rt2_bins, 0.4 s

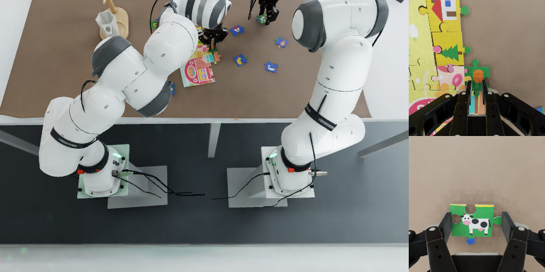R 666 -331 29, 0 0 -100, -94 -34 0, 64. L 505 -77 22, 0 -1 -100, 21 -98 1, 20. Camera -250 -27 913, 33 -1 -94, 0 -100 1

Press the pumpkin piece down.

0 128 128 128 128 128 128 91 148 138 133 128 128 128 198
